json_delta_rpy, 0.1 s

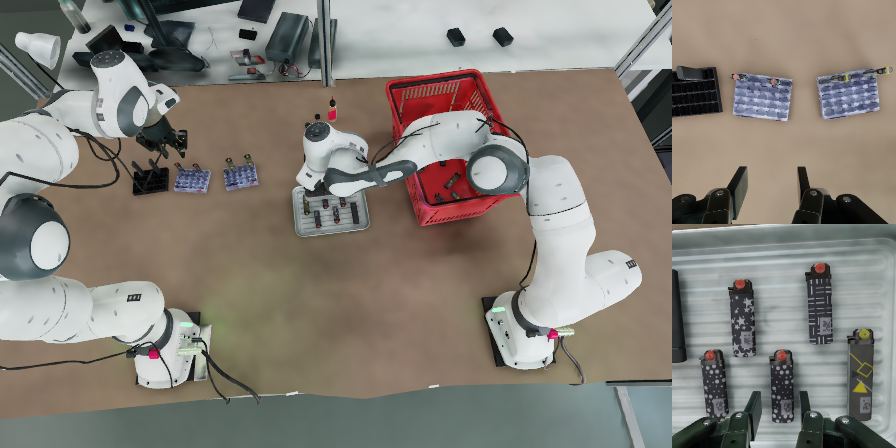R 446 39 22, -1 -1 -100, -8 100 0, 36. L 485 479 251, 0 0 -100, 2 -100 0, 44. Camera -175 15 1166, 41 -1 -91, -5 -100 -1

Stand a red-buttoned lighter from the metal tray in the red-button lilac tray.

{"right": {"grip": 0.42}, "left": {"grip": 0.50}}
